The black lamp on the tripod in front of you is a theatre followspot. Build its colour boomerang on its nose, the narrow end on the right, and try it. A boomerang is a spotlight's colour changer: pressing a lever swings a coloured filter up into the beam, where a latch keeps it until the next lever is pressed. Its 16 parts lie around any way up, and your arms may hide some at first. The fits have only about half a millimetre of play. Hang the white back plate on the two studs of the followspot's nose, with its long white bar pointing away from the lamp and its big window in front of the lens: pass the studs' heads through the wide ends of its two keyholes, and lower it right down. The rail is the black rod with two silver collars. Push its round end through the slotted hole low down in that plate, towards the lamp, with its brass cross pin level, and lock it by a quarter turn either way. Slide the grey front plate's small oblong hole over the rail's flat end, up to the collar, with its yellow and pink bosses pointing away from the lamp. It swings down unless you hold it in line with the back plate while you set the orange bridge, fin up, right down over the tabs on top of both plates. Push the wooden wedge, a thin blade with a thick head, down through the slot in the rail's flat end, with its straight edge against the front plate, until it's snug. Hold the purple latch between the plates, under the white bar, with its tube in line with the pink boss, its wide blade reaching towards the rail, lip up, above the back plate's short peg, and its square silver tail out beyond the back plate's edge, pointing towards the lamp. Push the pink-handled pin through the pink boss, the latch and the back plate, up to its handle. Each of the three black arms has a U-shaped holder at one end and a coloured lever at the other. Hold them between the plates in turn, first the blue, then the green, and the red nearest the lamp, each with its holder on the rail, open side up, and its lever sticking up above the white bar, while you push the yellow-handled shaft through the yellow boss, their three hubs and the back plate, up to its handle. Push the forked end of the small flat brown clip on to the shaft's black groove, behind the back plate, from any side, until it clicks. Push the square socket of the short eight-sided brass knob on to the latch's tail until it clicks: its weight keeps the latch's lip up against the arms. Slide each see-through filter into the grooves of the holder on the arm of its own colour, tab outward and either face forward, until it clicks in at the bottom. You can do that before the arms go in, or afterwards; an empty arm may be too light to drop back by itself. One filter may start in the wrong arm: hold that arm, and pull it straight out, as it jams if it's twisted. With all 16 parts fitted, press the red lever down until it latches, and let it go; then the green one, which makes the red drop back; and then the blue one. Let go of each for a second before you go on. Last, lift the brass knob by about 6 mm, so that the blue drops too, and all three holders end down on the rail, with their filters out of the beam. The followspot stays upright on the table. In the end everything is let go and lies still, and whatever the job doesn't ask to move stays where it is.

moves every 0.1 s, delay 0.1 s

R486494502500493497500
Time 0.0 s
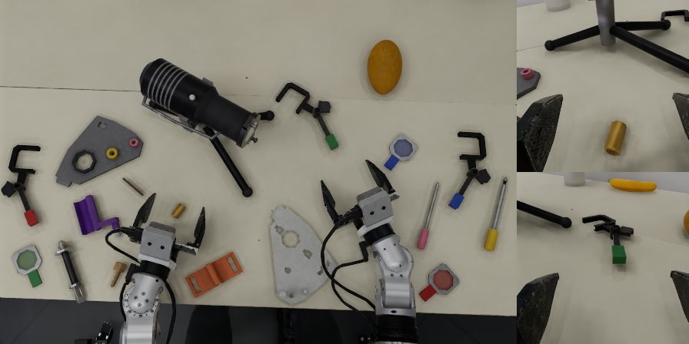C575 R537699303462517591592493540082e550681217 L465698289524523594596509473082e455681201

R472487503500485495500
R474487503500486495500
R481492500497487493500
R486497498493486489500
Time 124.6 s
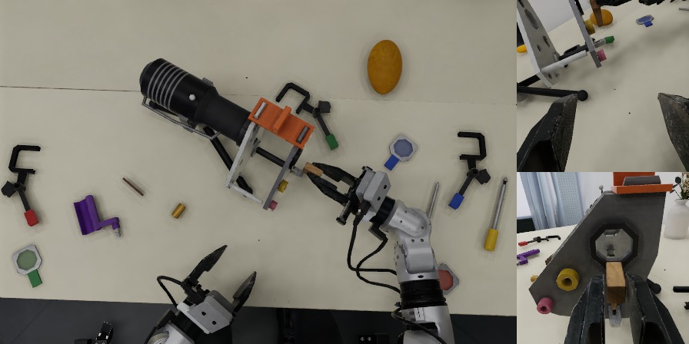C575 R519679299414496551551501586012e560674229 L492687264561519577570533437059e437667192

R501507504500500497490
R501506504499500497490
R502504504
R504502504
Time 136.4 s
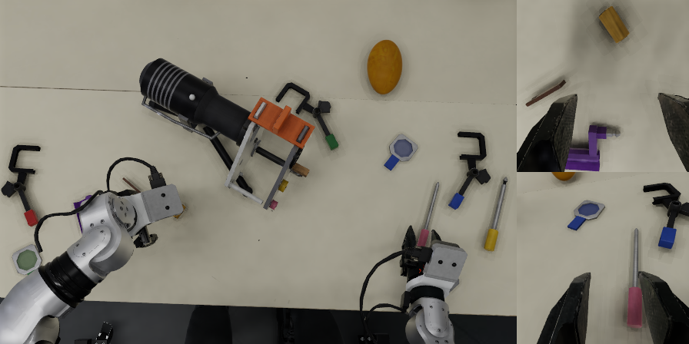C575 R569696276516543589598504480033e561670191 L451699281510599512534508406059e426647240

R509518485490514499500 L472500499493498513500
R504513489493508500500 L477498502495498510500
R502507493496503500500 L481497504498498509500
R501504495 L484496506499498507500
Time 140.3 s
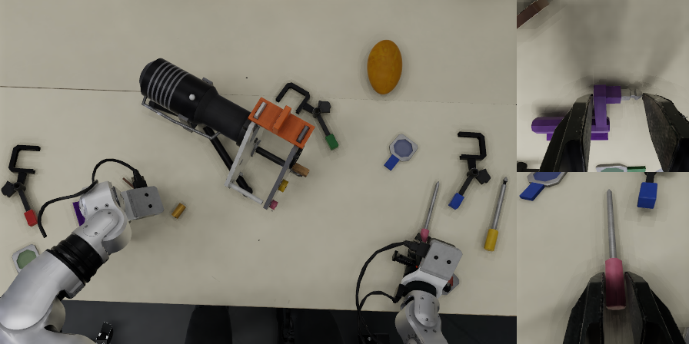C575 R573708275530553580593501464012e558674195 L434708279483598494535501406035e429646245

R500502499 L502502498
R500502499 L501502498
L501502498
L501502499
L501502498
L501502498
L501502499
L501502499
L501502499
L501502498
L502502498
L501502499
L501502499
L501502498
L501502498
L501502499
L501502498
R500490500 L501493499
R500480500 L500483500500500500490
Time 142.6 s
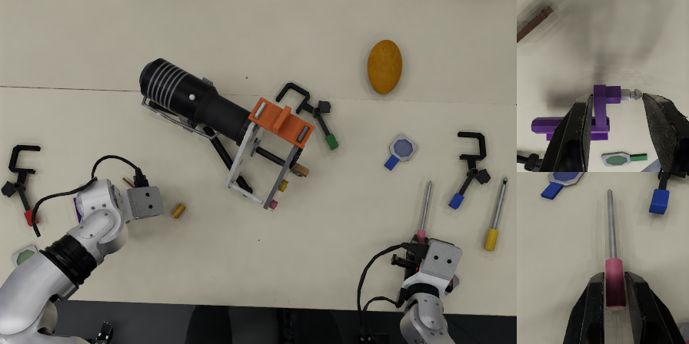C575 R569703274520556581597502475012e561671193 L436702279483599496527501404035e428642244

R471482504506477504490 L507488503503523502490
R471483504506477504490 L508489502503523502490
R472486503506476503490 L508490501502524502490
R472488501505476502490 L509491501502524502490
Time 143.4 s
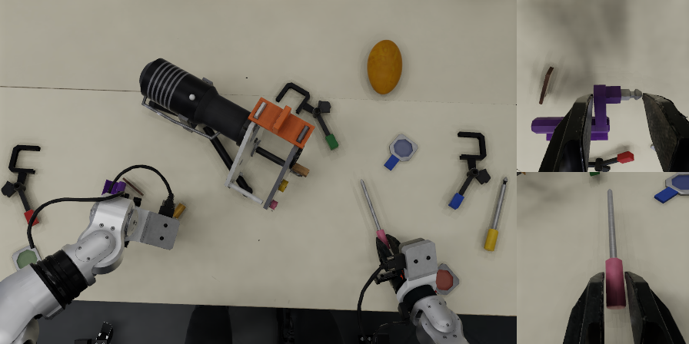C575 R552700273473553580596509526012e568664193 L442697278483598506475502403035e426638241

R482491498505476498490 L512495499503523502490
R483491497506476497490 L512497497502523502490
R484489497506476497490 L512499496501523502490
R485489497506476497490 L511497498502524502490
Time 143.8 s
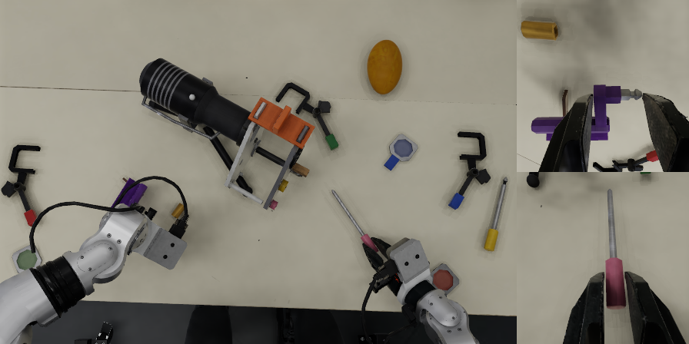C575 R546700271453553570585508552012e572661196 L447696276485598512450502414035e425635240

R485487498507476497490 L512496498503524502490
R484485498507476498490 L512496497503523501490
R477482499507476500490 L513497498503523501490
R471480500506476502490 L513497498503523501490
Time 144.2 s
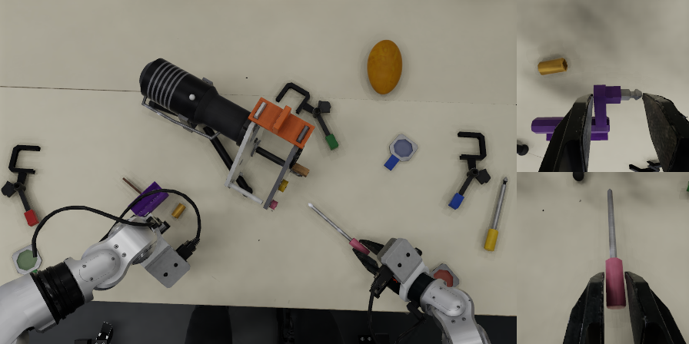C575 R539697270434552555565503576012e575659201 L452696274489598517426503433035e425634239

R479484500505484502490 L514498498504524501490
R490490500503492501490 L513498498504524501490
R498494501503497500490 L513498498504523502490
R499493503504498500490 L513498498504523502490
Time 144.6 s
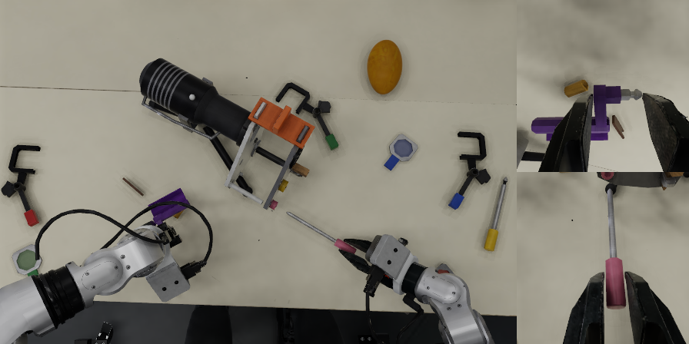C575 R533694269426550545553502585012e576659205 L457696273494597521412505453035e425634238

R499493504504498500490 L514498498504523501490
R499492504504498500490 L514498499504524501490
R499493504503499500490 L514498499505524501490
R500495502 L514499500505524501490
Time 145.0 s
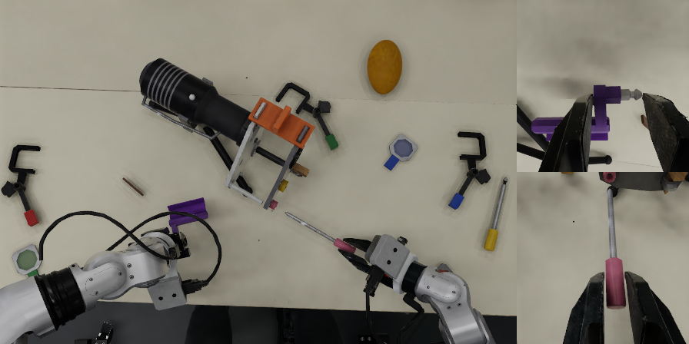C575 R533694269425550544551501586012e576659206 L462696271500596526402505483035e425634239

R500496502e498504499 L514499501505523501490
R499498501e498504499 L514499502506523501490
L513499503506523501490
L513498504507523501490
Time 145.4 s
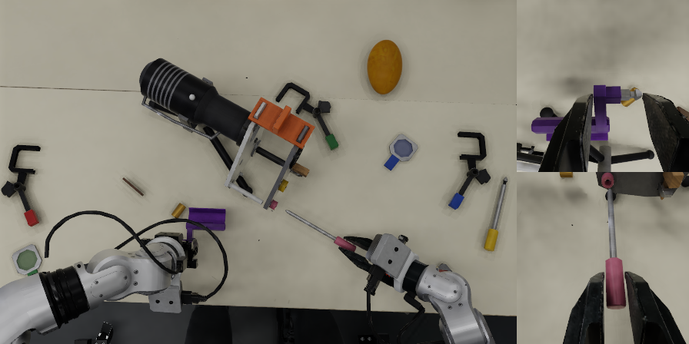C575 R533692270425549545551500586012e575659205 L467696271508595530401505510035e426634240

L513498507507523501490
L511498510507521501490
L507498509506514501490
L505498510505510501490
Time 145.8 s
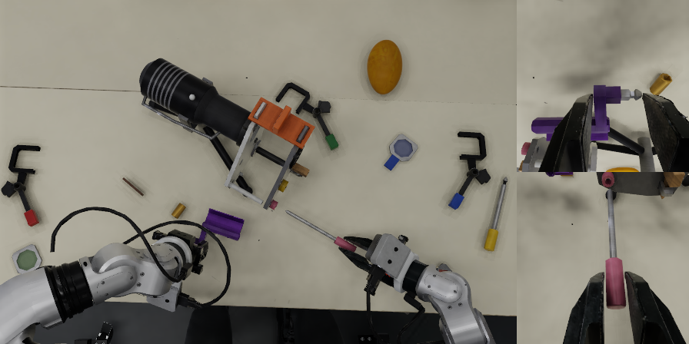C575 R533693270425549545551500586012e576659205 L472696272517593533407504536035e426634242

L505498510504507501490
L505497511504507501490
L504497511504507501490
L504497511504507501490
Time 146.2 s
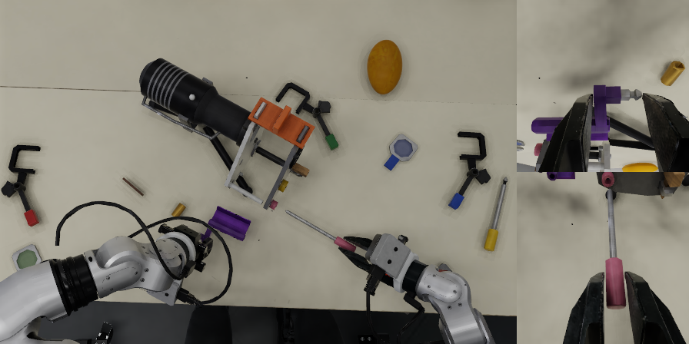C575 R533693270425549545551500586012e575659205 L474696274519592533411503545035e428635244

L505497511504507501490
L503497509504504501490
L501497506503502501490
L500497505
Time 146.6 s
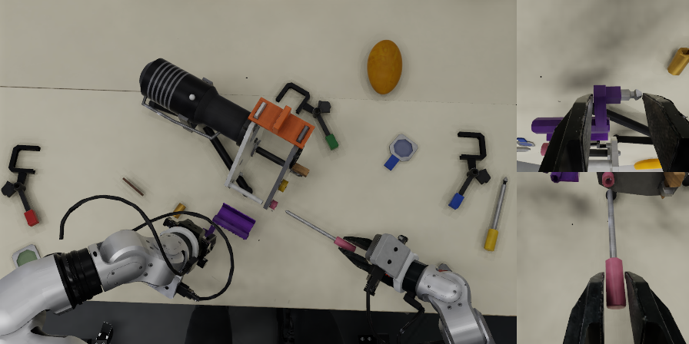C575 R533693270425549545551500586012e575659205 L476696276521592534414501551035e429635245

L500497504
L500497504
L500496504
L500497504
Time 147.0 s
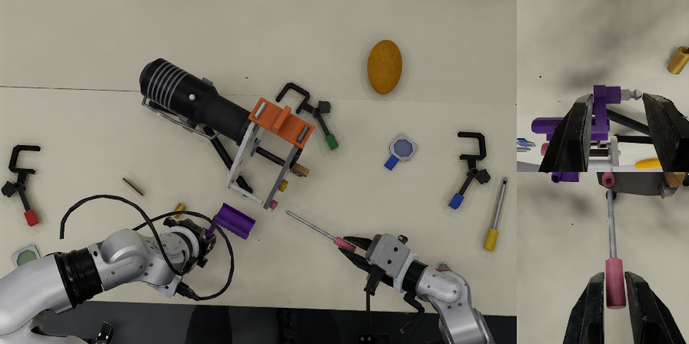C575 R533693270425549545551500586012e575659205 L476696276521592534414500552035e429635245

L500498503
hold
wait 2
L501499504
L503500506
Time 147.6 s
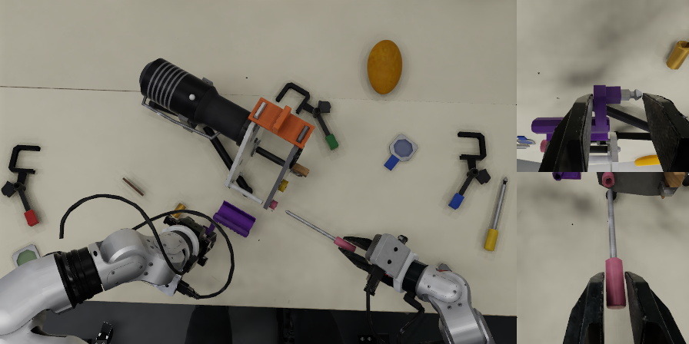C575 R533693270425549545551500586012e575659205 L476695277521591535414500552035e429635246

L504500506
L504501505
L503501505
L504501505
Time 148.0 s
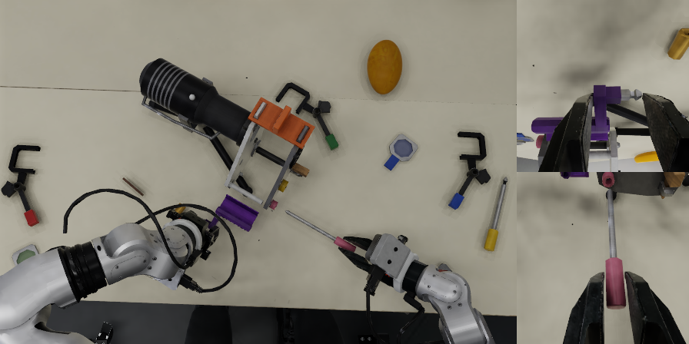C575 R533693270425549545551500586012e575659205 L477695279521591537415499552035e430635247

L503501502
L502501499
L501501497
L502501497
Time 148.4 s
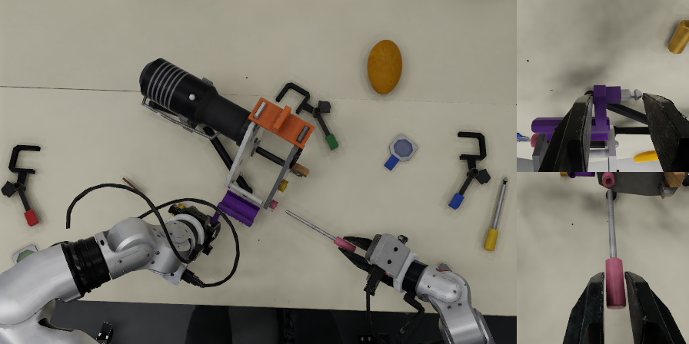C575 R533693270425549545551500586012e575659205 L477695281520591537414498551035e431636248

L502501497
L501501498
L501501498
hold
hold
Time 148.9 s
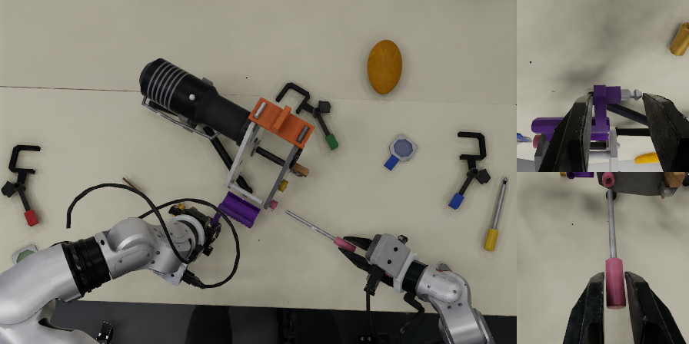C575 R533693270425549545551500586012e575659205 L478695281521591536414499552035e431636248

hold
L502500504500500500508
L504500509
L505500512
L505500513
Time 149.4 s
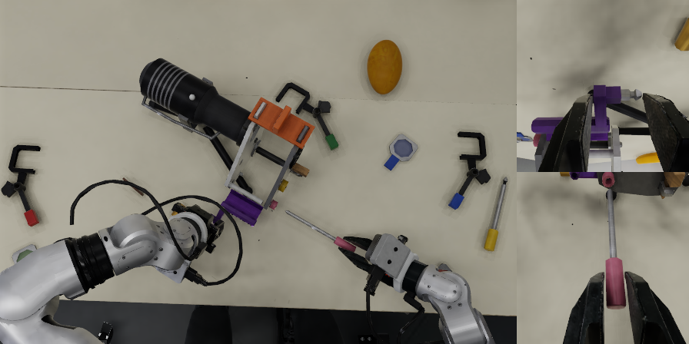C575 R533693270425549545551500586012e575659205 L479695282521591536415499552036e432636250

L504500513
L504500513
L502501508
L502500508
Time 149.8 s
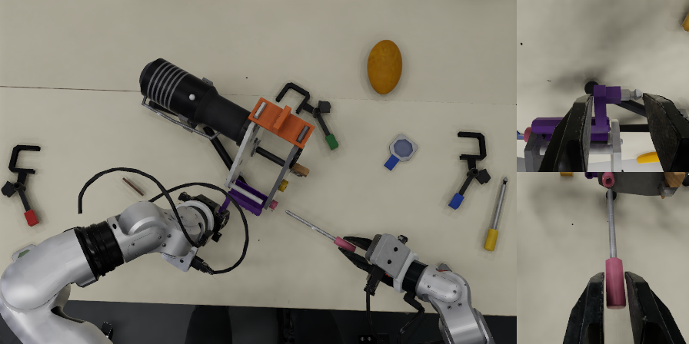C575 R533693270425549545551500586012e575659205 L481695286521591535415499552036e435637253

L502500508
L503499509
L503499508
L503499508
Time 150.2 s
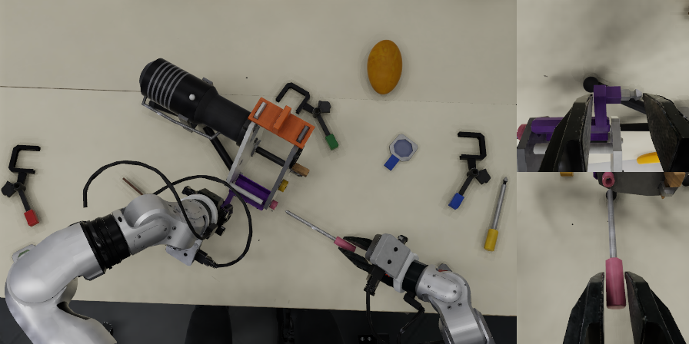C575 R533693270425549545551500586012e575659205 L483695289521591535415500552036e437637254

L503499508
L502499507
L500499505
L499499503
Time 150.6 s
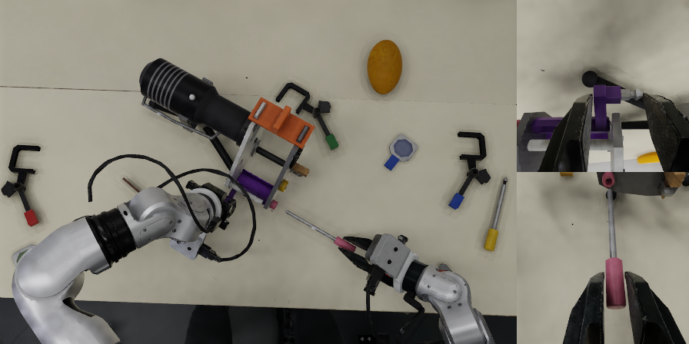C575 R533693270425549545551500586012e575659205 L484695291521591535414500552036e438637256

L499498502
L500498502
L500498502
hold
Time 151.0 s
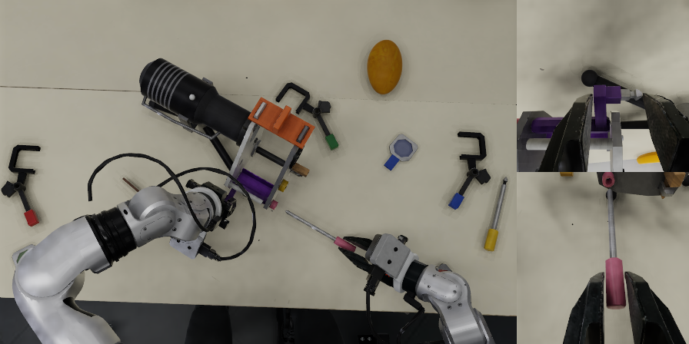C575 R533693270425549545551500586012e575659205 L484695291521591535414500552036e438637256

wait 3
R498500501
R495500503
R492500504
R491501503
R494501501
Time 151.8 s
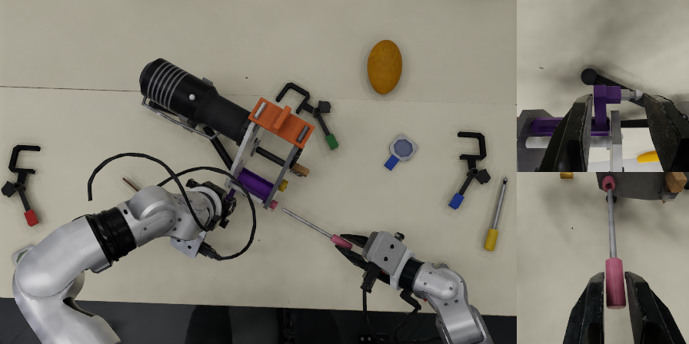C575 R531692271425548544551500586012e575660207 L484695291521591535415500552036e438637256

R495501502
R494501503
R495501502
R494501502
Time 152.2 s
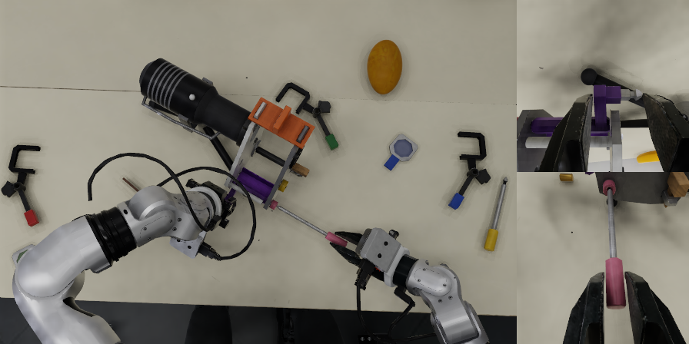C575 R529692272425549544551500586012e575661208 L484695291521591535414500552036e438637256

R494500503
R494500502
R497501501
hold
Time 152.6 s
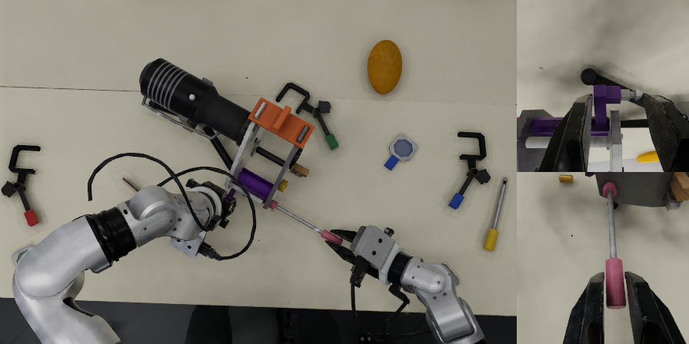C575 R528692273425549544551500586012e575662209 L484695291521591535414500552036e438637256

hold
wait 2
R497500501
R495500503
R495500502
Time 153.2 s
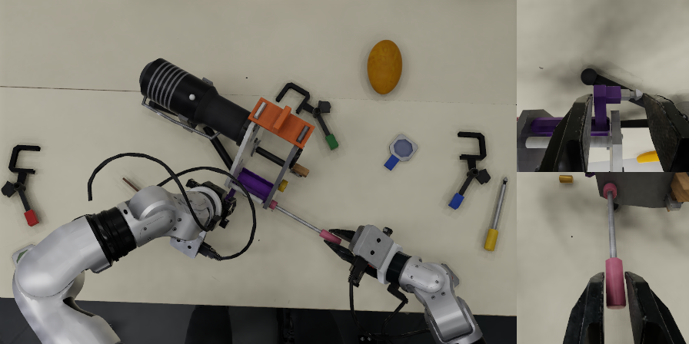C575 R527693273425549544551500586012e574662210 L484695291521591535414500552036e438637256

R495500502
R494500502
R495500502
R494500502
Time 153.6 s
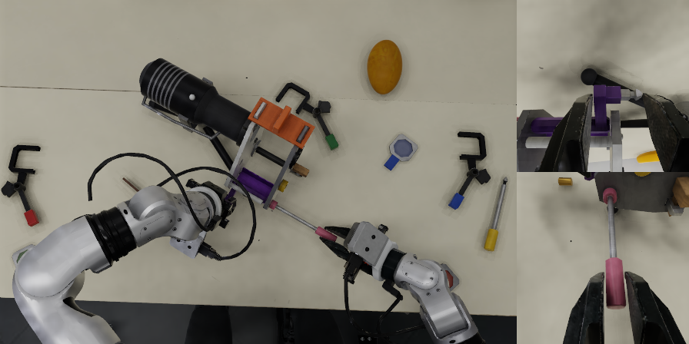C575 R525693274425549544551500586012e574663211 L484695291521591535414500552036e438637256

R493500503
R494500502
R497500500
hold
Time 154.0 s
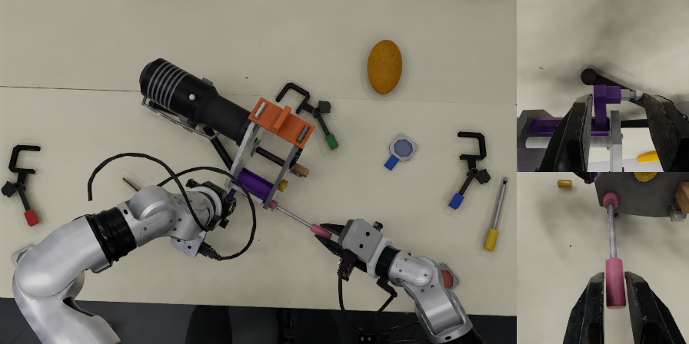C575 R523693275425549544551500586012e573664213 L484695291521591535415500552036e438637256

hold
hold
R497500501
R494500503
R495500502
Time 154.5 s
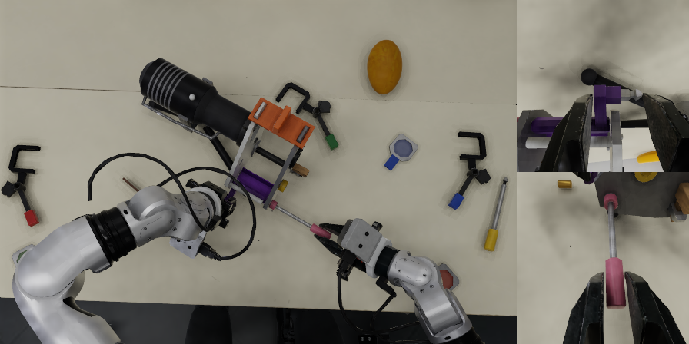C575 R523692275425549544551500586012e573664213 L484695291521591535415499552036e438637256

R495500502
R494500503
R495500503
R495500503
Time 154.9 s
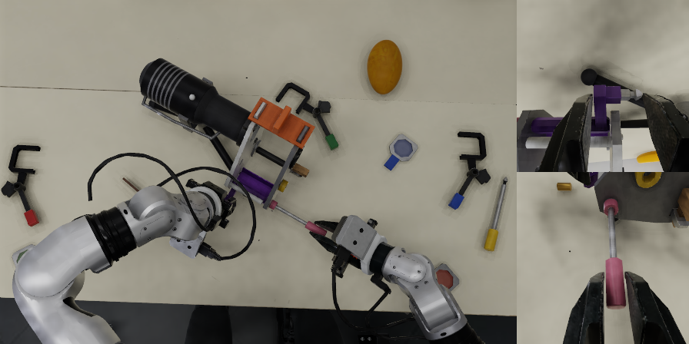C575 R521692277425549544551500586012e573665215 L484695291521591535415499552036e438637256

R494500503
R495500503
R497500501
hold
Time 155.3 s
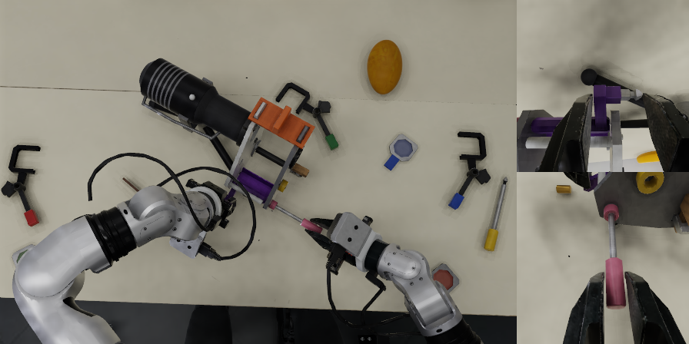C575 R519692278425549544551500586012e572666216 L484695291521591535415499552036e438637256

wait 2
R496500502
R493500504
R494500503
R495500503
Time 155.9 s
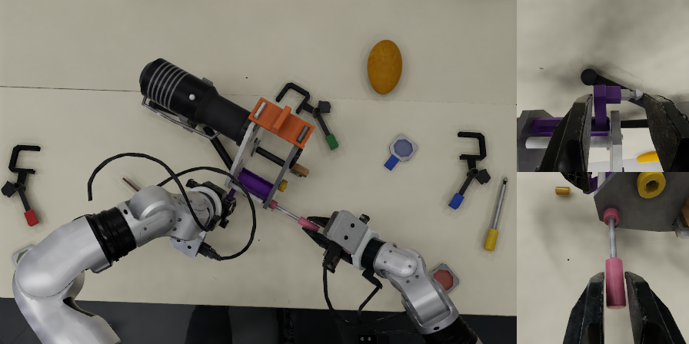C575 R518692278425549544551500586012e571666218 L484695291521591535415499552036e438637256

R495500503
R495500503
R494500503
R493500504
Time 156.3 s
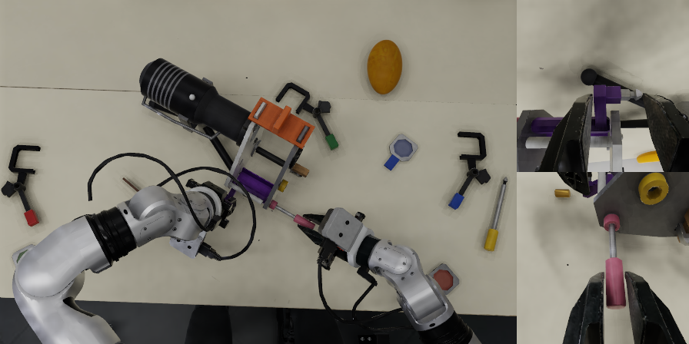C575 R516692279425549544551500586013e571667219 L484695291521591535415499552036e438637256

R494500504
R497501502
hold
hold
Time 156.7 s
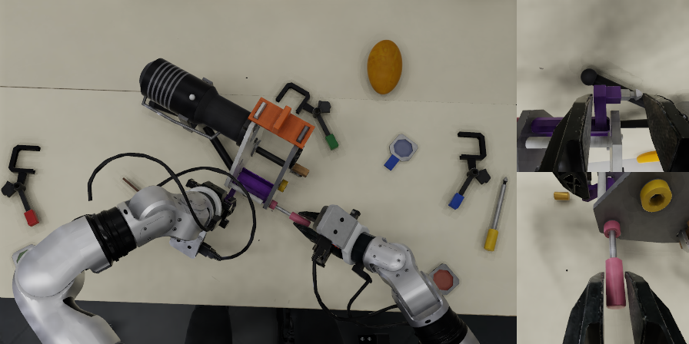C575 R515692280425549544551500586013e570668221 L484695291521591535415499552036e438637256

hold
R497500502
R495500503
R494500504
R493500504
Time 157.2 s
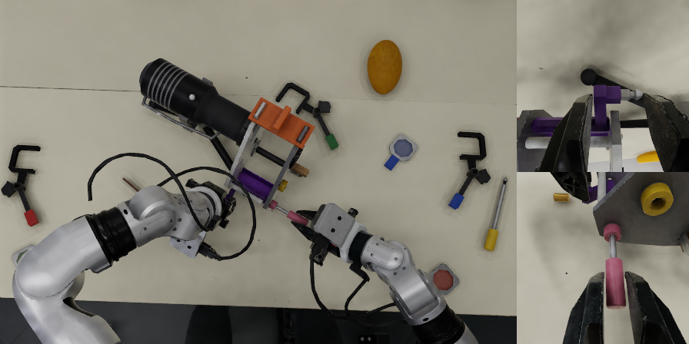C575 R513692281425549544551500586013e569668222 L484695291521591535414499552036e438637256

R493500504
R493500503
R493500503
R493500504
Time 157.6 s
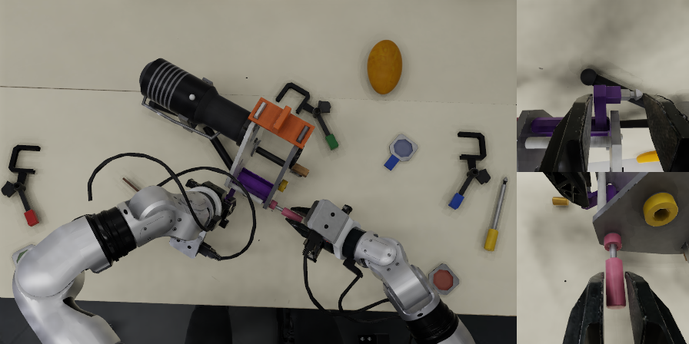C575 R511692282425549544551500586013e568669224 L484695291521591535414499552036e438637256

R495500502
R498500501
hold
hold
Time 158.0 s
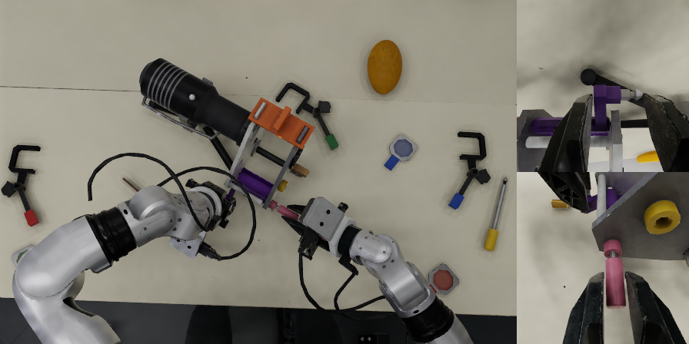C575 R510692283425549544551500586013e567670225 L484695291521591535414499552036e438637256

L500500500501499500523
L500500500501499500523
L499500500500500500515
L499501498
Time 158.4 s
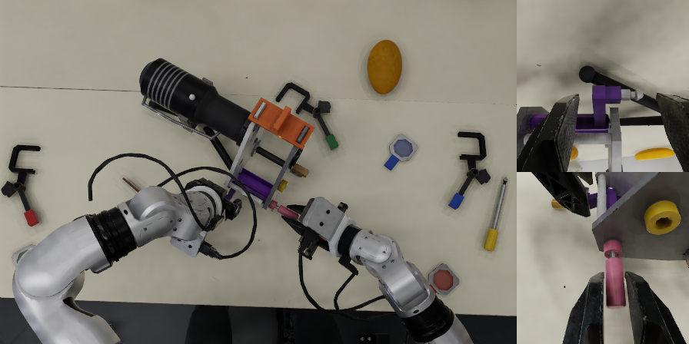C575 R510692283425549544551500586013e567670225 L484694292521591537414499551057e438637256

L499502498
hold
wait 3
R498500501 L499494499
R497500501 L498489498
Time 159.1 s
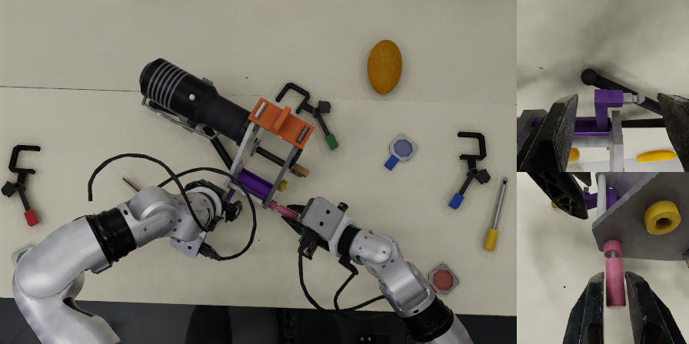C575 R510692283425549544551500586013e567670225 L484695291521591536414499551058e438637256

R497500501 L499485497
R498500501 L502490497
R498500501 L502492497
R498501501 L502492497
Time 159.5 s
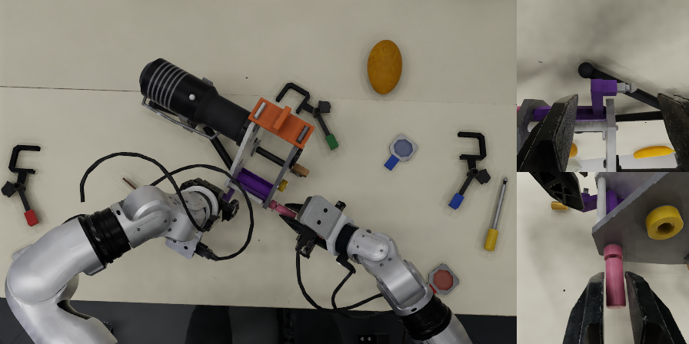C575 R509692284425549544551500586013e566670226 L482691291520591536414499551058e437635255

R498501501 L501489497
R498501501 L501489498
R498500501 L501490498
L502493498
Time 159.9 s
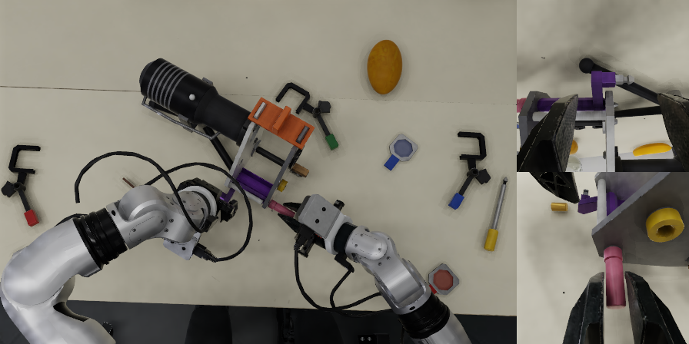C575 R508692284425549544551500586013e566670226 L482689290520591536414499551058e437633254

L502495498
R498500500 L502497499
L501498499
L502498500
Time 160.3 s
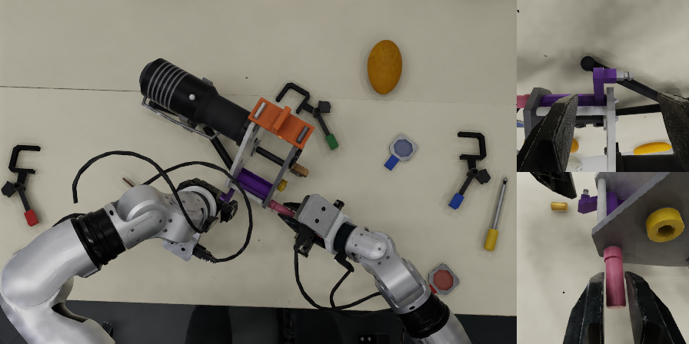C575 R508692284425549544551500586013e566670227 L482688290520591536414499551058e437633254

L502498500
L502498500
hold
hold
